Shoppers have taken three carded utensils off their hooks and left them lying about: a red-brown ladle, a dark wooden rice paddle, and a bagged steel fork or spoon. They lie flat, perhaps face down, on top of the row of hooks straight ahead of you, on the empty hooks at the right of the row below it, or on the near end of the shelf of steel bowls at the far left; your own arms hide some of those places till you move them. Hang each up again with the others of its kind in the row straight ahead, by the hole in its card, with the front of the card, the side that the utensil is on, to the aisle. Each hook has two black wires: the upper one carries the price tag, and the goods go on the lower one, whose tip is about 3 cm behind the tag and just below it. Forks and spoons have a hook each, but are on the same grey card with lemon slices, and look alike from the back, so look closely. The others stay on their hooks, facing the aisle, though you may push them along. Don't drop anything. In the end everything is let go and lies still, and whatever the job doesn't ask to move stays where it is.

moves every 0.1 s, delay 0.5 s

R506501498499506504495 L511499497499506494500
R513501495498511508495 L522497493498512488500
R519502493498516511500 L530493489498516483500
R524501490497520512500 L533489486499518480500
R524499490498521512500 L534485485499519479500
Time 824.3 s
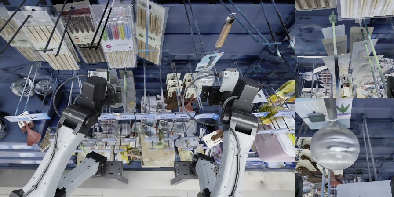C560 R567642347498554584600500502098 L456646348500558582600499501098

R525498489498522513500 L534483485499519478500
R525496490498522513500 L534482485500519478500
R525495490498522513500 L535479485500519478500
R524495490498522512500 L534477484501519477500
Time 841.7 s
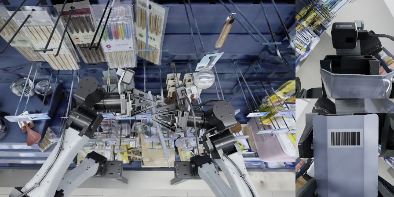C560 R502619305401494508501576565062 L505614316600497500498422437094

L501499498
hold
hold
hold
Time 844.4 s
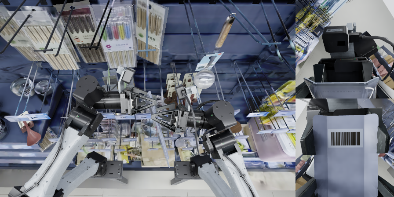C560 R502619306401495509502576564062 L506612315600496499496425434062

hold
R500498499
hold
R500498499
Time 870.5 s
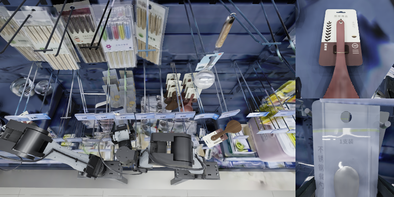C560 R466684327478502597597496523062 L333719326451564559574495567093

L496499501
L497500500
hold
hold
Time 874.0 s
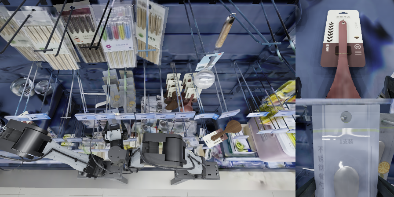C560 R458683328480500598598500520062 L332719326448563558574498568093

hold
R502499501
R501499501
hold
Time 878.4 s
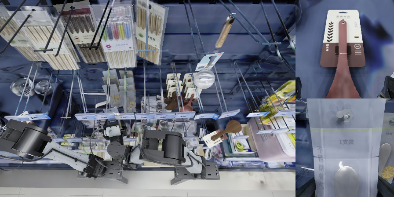C560 R457684332478501598598496522062 L332719326449563558574497568093

R497503504
R498503502
R499503501
R500503501
R501503501
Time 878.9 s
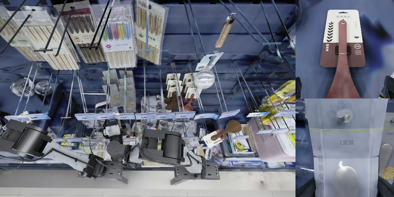C560 R456684333479500598598497521062 L332719326449563558574497568093

R501503500
R501503500
R501503500
R501503500
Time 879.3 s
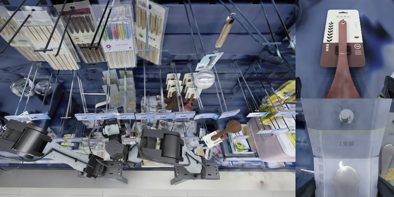C560 R456684334480500598598498520062 L332719326449563558574497568093

R499501498
R499501497
R499501497
R499501498
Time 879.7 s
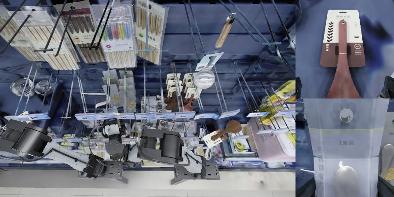C560 R456684335480500598598498520062 L332719326449563558574497568093

hold
hold
hold
hold
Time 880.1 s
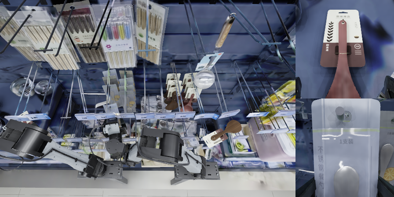C560 R456685335481500598598497519062 L332719326449563558574497568093

hold
R501501499500500500533 L495503505
R502501499500501500533 L489507510499500500500
R502501499500501500520 L484509515
L480507519498500502500
R502503492 L482505516
R503504487 L485504511
R504506484 L488504507498498501500
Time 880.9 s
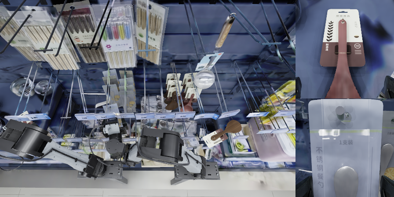C560 R456685335481500598598497519084 L332720326449563558574497568093

R505506485 L488503505498498501500
R506504492 L489500504
R506502496 L491501504
R505501499 L491503505
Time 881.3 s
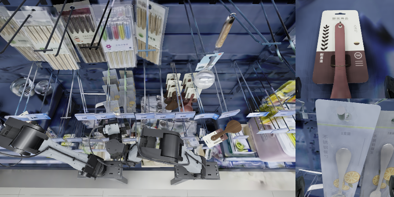C560 R456685334480500598598497520094 L329724332451564559575497566093

R505501499 L490504506498498500500
R504501499 L490504507
R504501499 L490502507
R503501499 L492501504
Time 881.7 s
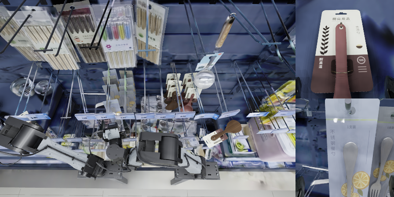C560 R456686330479500598598497521094 L327726333451565558575498566093

R502501499 L493500502
L494499501
L493498501
L493498501
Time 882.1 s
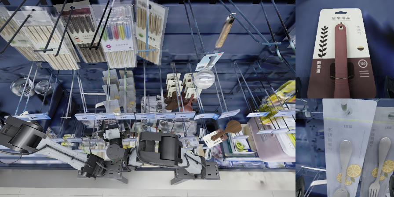C560 R457686330480500598598498520094 L326728334451565558575498566093

L495498501
L497499501
hold
hold
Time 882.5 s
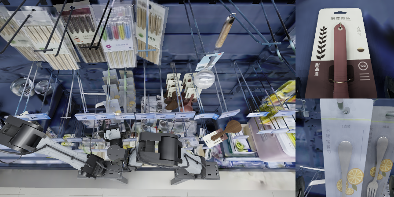C560 R457686330481500598598497519094 L325728335452566558575498566093

L500500500500500500495
L500500500500500500495
L500500500500500500491
L500500500500500500491
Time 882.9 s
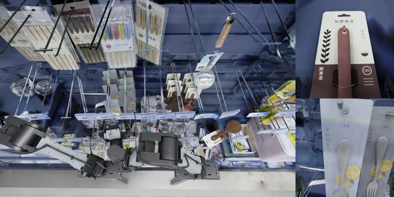C560 R457686330481500598598497519094 L324728335450566556574499567093

L500500500500500500491
L500500500500500500491
L500500500500500500491
L500500500500500500491
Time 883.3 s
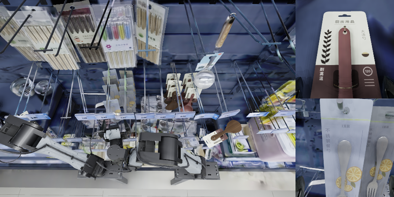C560 R457686330481500598598497519094 L324728335450566556574499567088

L500500500500500500491
L500500500500500500491
L500500500500500500495
L500500500500500500495
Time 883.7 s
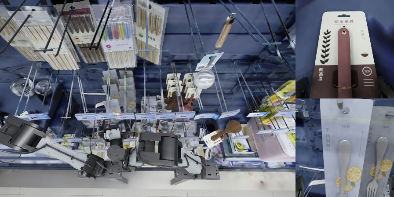C560 R457686330481500598598497519094 L324728335450566556574499567075

L500500500500500500495
L500500500500500500506
hold
hold
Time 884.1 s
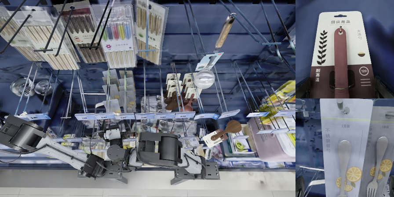C560 R457686330481500598598497519094 L324728335450566556574499567070

L505493496501501501500
L510485491502501502500
L515479486503501502500
L518473483503502502500
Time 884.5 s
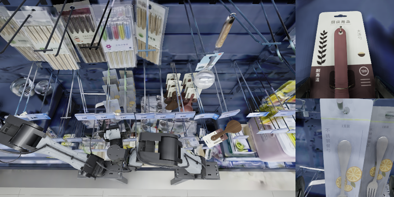C560 R457686330481500598598497519094 L324728335450566556574499567070

L517468483505503502500
L516464484505504503500
R501495493500498496500 L507458483508505500500
R502490485501496492500 L497454481511507496500
R502489486501496493500 L494462486509506497500
R502480486502496495500 L491458487510505497500
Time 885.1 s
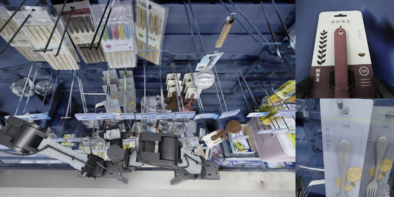C560 R457686330481500598598497519094 L329727332451567556574497567070

R502475487502497497500 L494454490510506496500
R503474483502496496500 L492447488511506496500
R502477486502497497500 L492451490509505498500
R503478487502497497500 L495449490509503498500
